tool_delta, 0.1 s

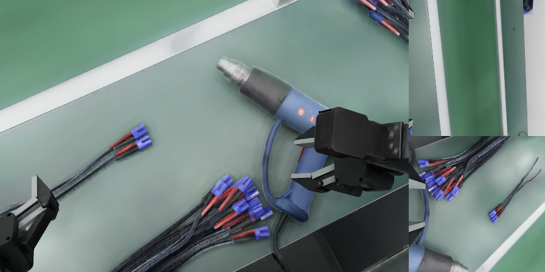R 138 681 138, -58 81 10, 12 -4 99, 41. L -258 623 89, -25 58 77, 95 -1 31, 107. Camera 845, 0 97 25, 100 0 0

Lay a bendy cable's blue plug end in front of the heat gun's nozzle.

R498473519507495490487
